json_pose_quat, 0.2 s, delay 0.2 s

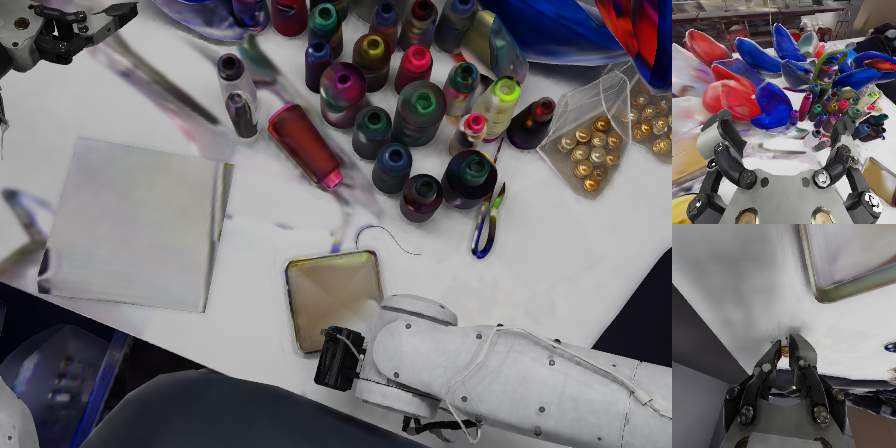R 239 -121 15, 1 -22 -98, 100 10 -1, 9. L 462 336 321, 93 -28 -25, -28 -96 3, 120. Camera 199 -6 1025, 16 6 -98, 34 -94 0
{"right": {"position": [0.239, -0.121, 0.015], "rotation": [0.079, 0.667, 0.737, -0.079], "gripper": 0.009}, "left": {"position": [0.462, 0.336, 0.321], "rotation": [0.100, 0.784, -0.102, 0.604], "gripper": 0.120}}

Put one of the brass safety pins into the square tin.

{"right": {"position": [0.242, -0.122, 0.009], "rotation": [0.085, 0.664, 0.738, -0.080]}}
